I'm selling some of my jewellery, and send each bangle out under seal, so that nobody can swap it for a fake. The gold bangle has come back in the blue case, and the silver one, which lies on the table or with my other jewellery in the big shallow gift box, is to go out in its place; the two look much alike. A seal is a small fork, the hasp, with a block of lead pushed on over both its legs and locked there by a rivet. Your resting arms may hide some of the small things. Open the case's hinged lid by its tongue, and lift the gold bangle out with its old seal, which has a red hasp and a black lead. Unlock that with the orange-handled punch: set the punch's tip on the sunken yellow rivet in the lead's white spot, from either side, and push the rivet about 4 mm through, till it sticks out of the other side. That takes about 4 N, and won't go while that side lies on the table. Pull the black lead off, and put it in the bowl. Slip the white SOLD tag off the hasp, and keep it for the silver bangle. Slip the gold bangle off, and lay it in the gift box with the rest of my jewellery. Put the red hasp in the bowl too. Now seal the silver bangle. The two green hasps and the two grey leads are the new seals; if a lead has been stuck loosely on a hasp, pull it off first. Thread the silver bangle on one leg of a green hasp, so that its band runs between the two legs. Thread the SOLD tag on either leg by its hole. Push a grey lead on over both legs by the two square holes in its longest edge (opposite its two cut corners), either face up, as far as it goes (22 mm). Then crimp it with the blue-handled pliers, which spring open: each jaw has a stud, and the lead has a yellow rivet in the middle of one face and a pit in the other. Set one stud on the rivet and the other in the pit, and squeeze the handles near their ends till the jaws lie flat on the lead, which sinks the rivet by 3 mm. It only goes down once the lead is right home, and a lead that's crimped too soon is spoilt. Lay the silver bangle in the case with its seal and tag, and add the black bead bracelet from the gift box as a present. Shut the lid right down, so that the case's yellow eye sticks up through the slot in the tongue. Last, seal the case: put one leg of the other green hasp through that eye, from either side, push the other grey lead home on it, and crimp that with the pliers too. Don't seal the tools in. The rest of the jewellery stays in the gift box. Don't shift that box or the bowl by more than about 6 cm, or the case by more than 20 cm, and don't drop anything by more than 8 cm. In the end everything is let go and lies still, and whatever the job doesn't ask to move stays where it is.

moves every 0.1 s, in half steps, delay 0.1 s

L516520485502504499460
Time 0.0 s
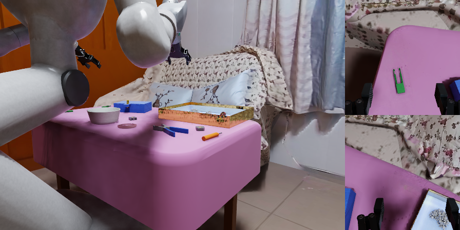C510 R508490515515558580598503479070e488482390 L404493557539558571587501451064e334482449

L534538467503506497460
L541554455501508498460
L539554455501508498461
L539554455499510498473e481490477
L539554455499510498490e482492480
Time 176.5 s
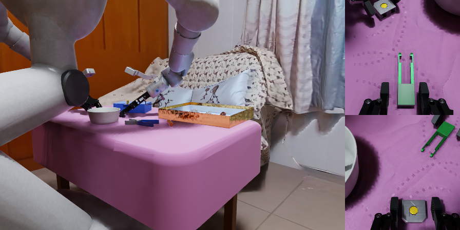C510 R446544500418558498498500600026e514456440 L417544511567558453443500418021e332455499

R500502500500500500474 L501502496498500501479
R500502500500500500474 L501500496498500501483
R500502500500500500474 L501502496500500500483
L501502496500502500483
L499502496
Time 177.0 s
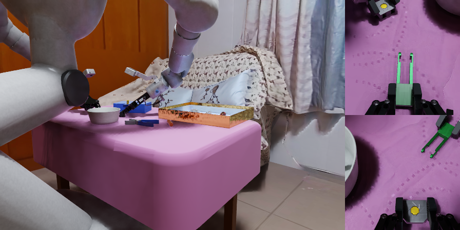C510 R446544500418557498498500600026e514456440 L417544511567557453443500418018e331455499

hold
hold
hold
R506474505498506499490 L505474503498498501490
R512444511496510499490 L509446508496496501490
R531444535494518500490 L523448535490486501490
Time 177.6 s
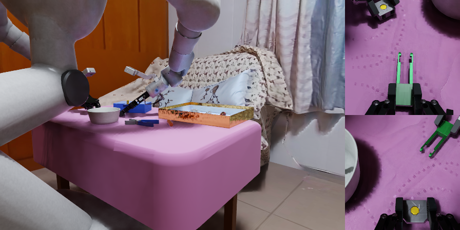C510 R448538501418558501503503600026e517454439 L419538513568557453445497416018e331454499

R544462552492526500490 L534464552487478504490
R537478541492522500490 L531480543488482503490
R536484537492518500490 L530482539492484502490
R535486535492518500490 L530488537492484502490
R531488535494516500490 L531488535494486502490
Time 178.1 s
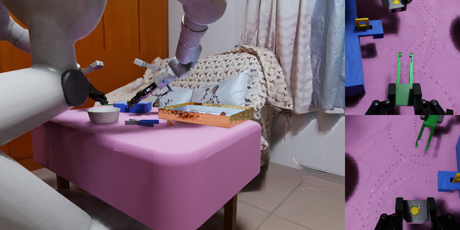C510 R457534511419558511522511597026e520451438 L426534523573555460460487409018e333453501

R525488528494512500490 L526492526494490502490
R521490523496510501490 L521490523496490501490
R511490522498508501490 L519494513498494501490
R505494517496506501490 L519496507498496499490
R501492518498504501490 L520496505
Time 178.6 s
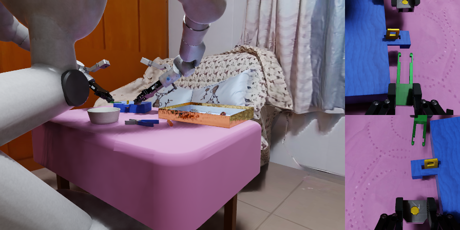C510 R461533515420559515529515595026e520450439 L431533527575554462466484408018e336454502

R501494518498504501490 L518498503
R501494518498506501490 L518498503500498500490
R501494516 L516498506498496501490
R500494513500504500490 L511496503
R498494507 L507496502
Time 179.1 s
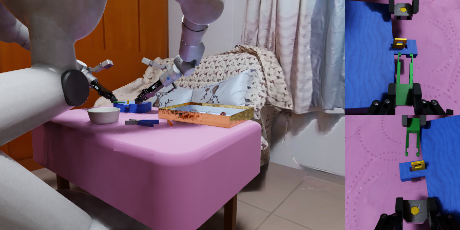C510 R461533519421559517532517593026e518451440 L434533528576554463467482407018e339454503

R499494502 L504498501
R501494504 L504498501
R501494504 L502498501
R501494502
R501494502
R499494504
R499496504
R499496504
R499494504
R499494502
R499494502
R499494504
R501496504
R501496504
R499494504
R499494504
R499494504
R499494502 L503498495500496500490
R499494502 L505498490498490501490
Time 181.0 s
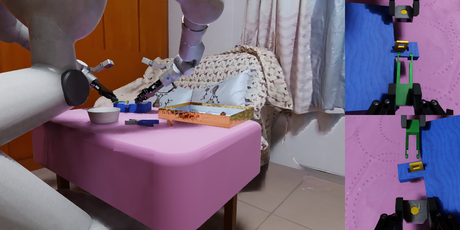C510 R461532519421559517533517593026e519450440 L435532528576554464469483407018e338454502

R499494504 L502500485498490501490
R501496504 L499502490
R501496504 L496502495
R501496504
R499494504
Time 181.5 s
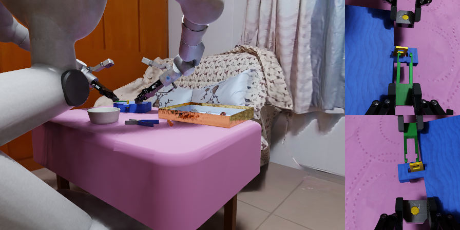C510 R461532519421559517533517593026e519450440 L435532526578554467473482405018e336454501

R499494502
R499494502
R497494503
R499494502
R499494502
R499494502
R499494502
R499494504
R501496504
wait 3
R499496498501496502490 L510500497
R501492496499494502490 L519500494
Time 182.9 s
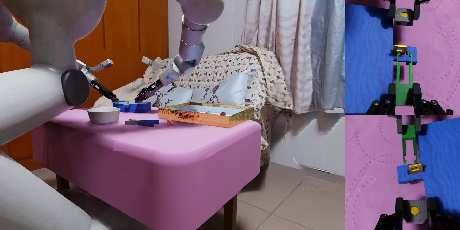C510 R461531518420559516531518593026e519450441 L436532526578554468473482405018e336455501

R498494499 L526500490
L528498490
L519498492
L517498493
L517500495
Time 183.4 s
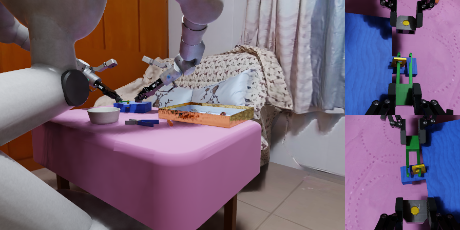C510 R461531518420558515530518594026e518450441 L440532525578554468474482405018e338455502

L519498492
L512498497
L512498497
L513500496
L515500494
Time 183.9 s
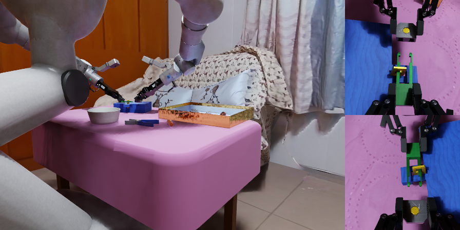C510 R461531519420558515530518594026e518450441 L444532523578554468473482405018e339456502

L515498495
L510498497
L506498498
hold
hold
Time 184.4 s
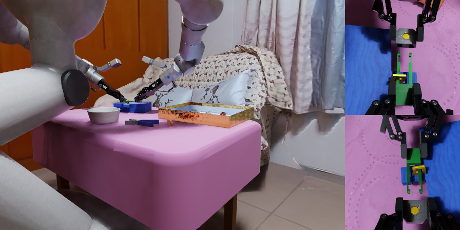C510 R461531519420558515530518594026e518450441 L445532523578554468473482405018e340456502

R496502501501498498490
R491504505503496497490
R493502504
hold
hold
hold
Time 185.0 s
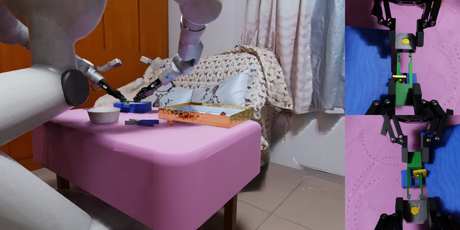C510 R460531519420559514528516594026e517450442 L445532523578554467473482405018e340456502

R497502503
R491502505
R490502503
R490502503
R488502503
R490502503
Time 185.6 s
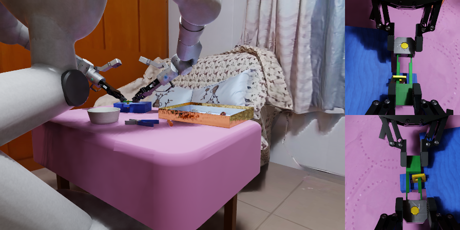C510 R458531520420559514529516594026e517450443 L445532523578554468473482405018e340456502

R496502499
R498500499
R498500501
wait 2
R488502501
R478502504
R480500504
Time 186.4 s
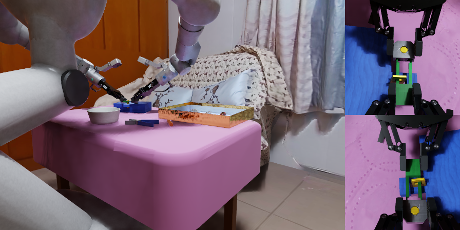C510 R455531521421559514529516594026e516451444 L445532523578554468473482405018e340456502

R482500503
R482500503
R480500504
R484500503
R492498500
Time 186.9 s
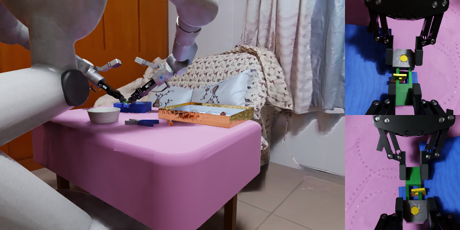C510 R453532521421560514529516594026e515451444 L445532523577554468473482405018e340456502

R499498498
R503498497
R503498497
hold
hold
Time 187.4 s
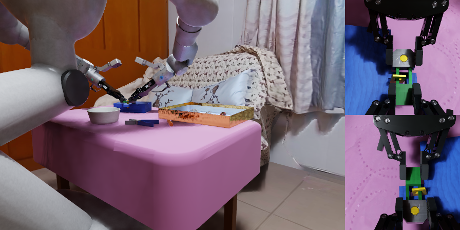C510 R454532521421559514529516594026e515451444 L445532523578554467473482405018e340456502

hold
R499498498500500500514
R499500498500500500510
R498500501500500500508
L494504502
L494504502
L496504501
R521494494 L496504501
R545488489 L496504501
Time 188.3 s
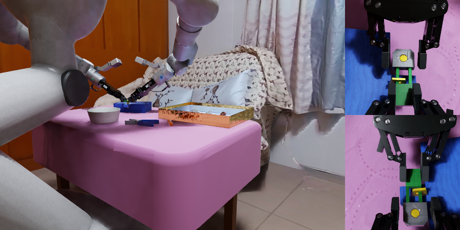C510 R455531520421559514528516595035e517450442 L446531523578553467473482406018e340456502

R549484469 L496504501
R539484449504502499500 L496504501
R530488445 L496504501
R526496438502500499534 L496502501
R524498433504500499534 L497502503
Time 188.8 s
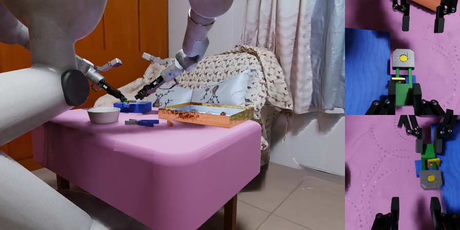C510 R464528510421559516529513595046e526447432 L445531523578554467473482405018e340456502

R526500426504500499523
R516500449502500501506
R514502450504500501500
R517504439
R526508426502500499500
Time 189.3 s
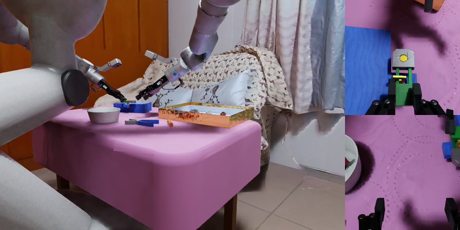C510 R469528495421558519529509595068e532443419 L445532523578554467473482405018e340456502

R517506451
R517510451502500499500
R520510440506500498500
R526516426e509488439
R516510449502500499500e505496459
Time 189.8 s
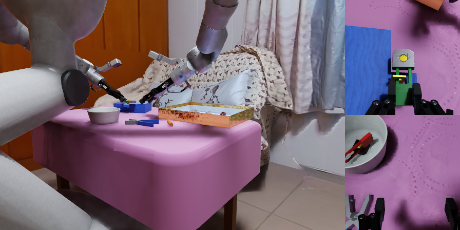C510 R474530481422559521530505595068e535440408 L445532523578554467473482405018e340456502

R515514452
R519518442504502501500
R524522434
R514516450500500500500
R512514463502500499500
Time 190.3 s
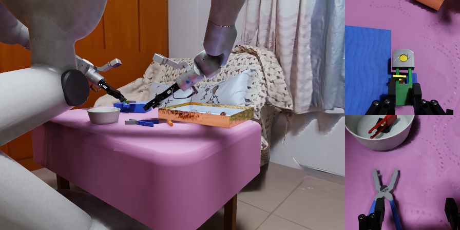C510 R479534469422558523530503595068e536437399 L445532523578554467473482405018e340456502

R512514463
R514516463502500499500
R512514471
R510512476
R507508481
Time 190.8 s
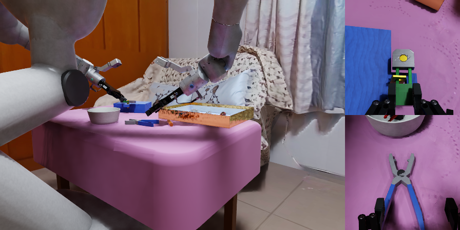C510 R481537462422557524530501595068e536437396 L445532523578554467473482405018e340456502

R508508483
R508508483
R508508483
R506506484502500499500
R505504488
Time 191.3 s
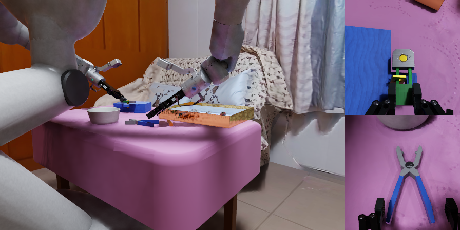C510 R483538459422557525530500595068e536436395 L445532523578554467473482405018e340456502

R504504493
R503502497
hold
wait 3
R494508500
R490512501
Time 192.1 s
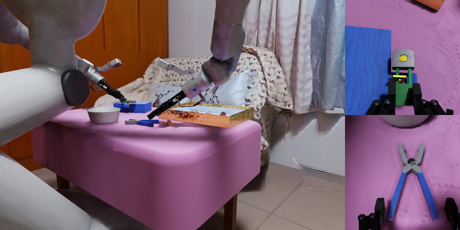C510 R483539458422557525530500595068e536437395 L445532523578554467473482405018e340456502

R488514501
R494514502
R498514501
R498514501
R498514501
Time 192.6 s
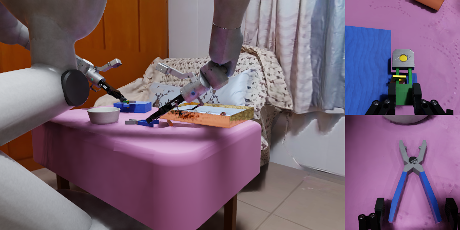C510 R482542458422557525530500595068e535439396 L445532523578554467473482405018e340456502

R498508501500500500484
R498502501500500500484
R498500501500500500489
hold
hold
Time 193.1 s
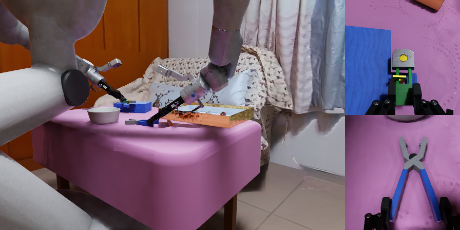C510 R481542458422558525530500595056e535437395 L445532523578554467473482405018e340456502

hold
R498500501500500500507
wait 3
R499474502501502498500
R499448504505504494500
R502452520517508487500
R500470529525510478500
R493478527525510478500
R493480527525512478500
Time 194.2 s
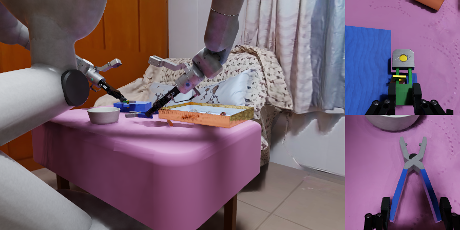C510 R481535463433563539535481592056e536431390 L445532523578554467473482405018e340456502

R493482527525512478500
R493484527525510478500
R493488527523510479500
R491488526523510479500
R491490526525510478500
